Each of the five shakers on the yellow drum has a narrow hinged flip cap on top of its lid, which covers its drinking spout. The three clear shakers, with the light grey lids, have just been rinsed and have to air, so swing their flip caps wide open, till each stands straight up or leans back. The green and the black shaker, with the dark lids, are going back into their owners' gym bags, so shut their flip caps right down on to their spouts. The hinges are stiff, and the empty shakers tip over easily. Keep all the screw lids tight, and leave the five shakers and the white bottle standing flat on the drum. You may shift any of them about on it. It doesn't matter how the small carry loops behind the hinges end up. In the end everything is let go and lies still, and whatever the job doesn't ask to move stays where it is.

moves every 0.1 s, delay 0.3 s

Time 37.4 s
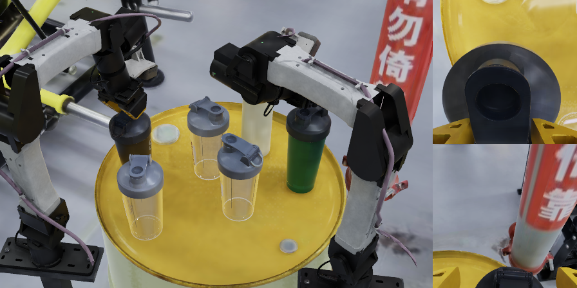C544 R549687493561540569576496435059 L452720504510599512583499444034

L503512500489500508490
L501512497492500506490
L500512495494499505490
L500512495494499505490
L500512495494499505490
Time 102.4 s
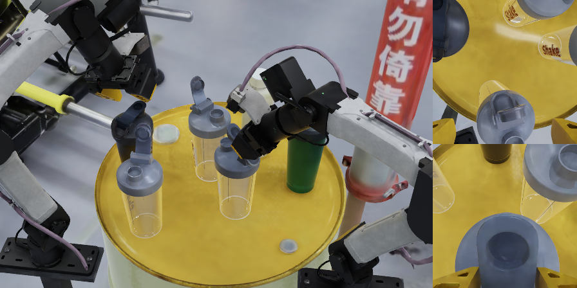C544 R511710471443573537556502583033 L460688478532593520590477463059

R503509498497500497490
R502508498498500498490
R502508498498500498490
R502508498498500498490
R502509498497500497490
R501504499499500499504
R500499501500500500500
R500500500500500500528
R500500500500500500528
R497489503500500500516
R493471507502500501500
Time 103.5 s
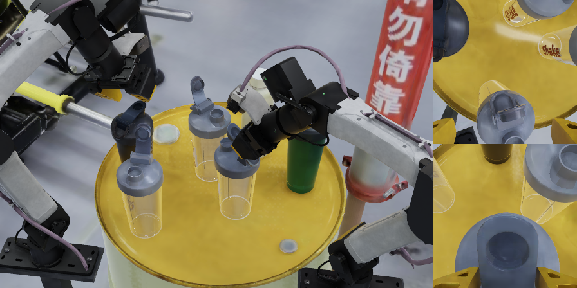C544 R512711470443574536556502583038 L460688478532593520590477463059

R491463510501500497500
R489458513500500495500
R488464513499500491500
R488471513498500489500
R489477512498501488500
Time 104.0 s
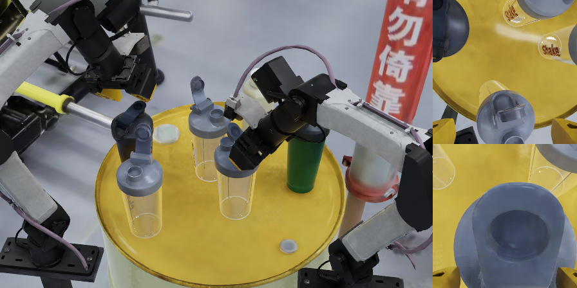C544 R513716469452584525555507583059 L460688478532593520590477463059

R490480513498502487500
R493482511499502490500
R494483511501503493500
R496483509502503495500
R494481509505502499500
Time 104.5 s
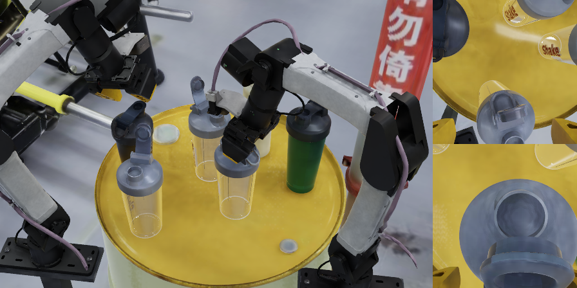C544 R512715469476597508555507583059 L460688478532593520590477463059

R492481510507502503500
R492480509508502505500
R492480508508502505500
R492480508507502505500
R491480508507502505500
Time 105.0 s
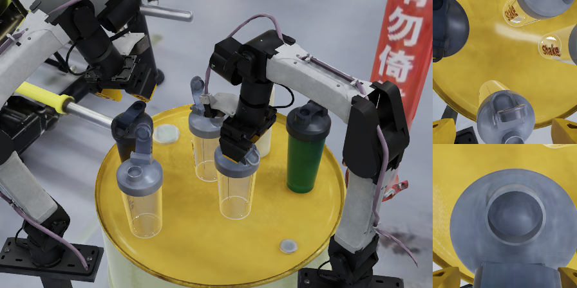C544 R513716469486599502556506583059 L460688478532593520590477463059

R493483507506502505500
R496489504504501503500
R498493502503501502500
R498494502502500502500
R499496501
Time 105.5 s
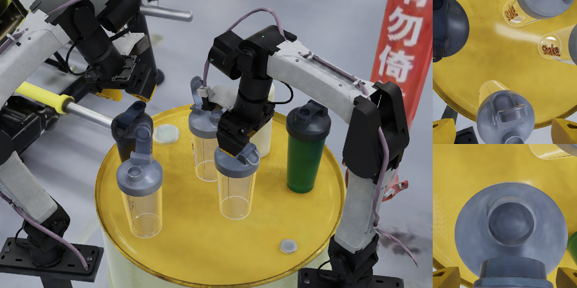C544 R512713470484599506557504582059 L460688478532593520590477463059

R500496501
R500498500
hold
hold
hold
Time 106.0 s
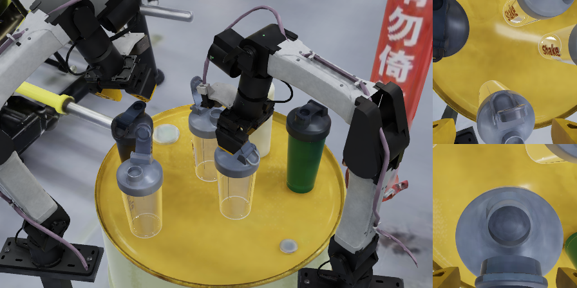C544 R511711471483598508557503582059 L460688478532593520590477463059

hold
R500500500500500500466
R501500500500500500466
R501500500500500500484
R501501500500500500494
R501506500501500502494
